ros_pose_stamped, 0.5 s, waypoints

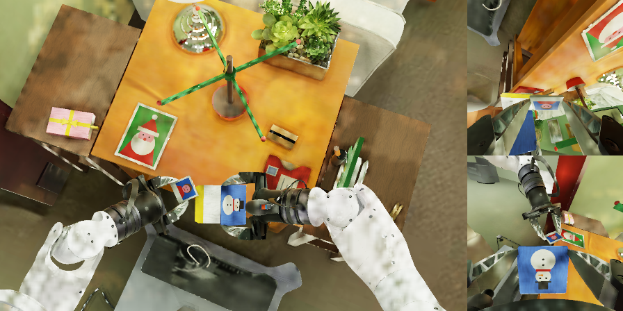R 352 7 181, -25 80 -55, 92 38 13, 95. L 340 135 123, 65 -40 -65, 65 73 21, 53. Camera 224 -60 1336, 20 9 -98, 39 -92 0
right_pose: {position: {x: 0.3516, y: 0.0073, z: 0.1809}, orientation: {x: -0.462, y: -0.748, z: -0.312, w: 0.360}}
right_gripper: {position: 0.0951}
left_pose: {position: {x: 0.3397, y: 0.1345, z: 0.1231}, orientation: {x: 0.366, y: 0.831, z: -0.055, w: 0.415}}
left_gripper: {position: 0.0534}

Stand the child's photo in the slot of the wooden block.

right_pose: {position: {x: 0.3687, y: -0.0487, z: 0.2039}, orientation: {x: -0.511, y: -0.727, z: -0.375, w: 0.265}}
right_gripper: {position: 0.0545}
left_pose: {position: {x: 0.3550, y: 0.1202, z: 0.0992}, orientation: {x: 0.317, y: 0.803, z: -0.021, w: 0.505}}
left_gripper: {position: 0.0125}
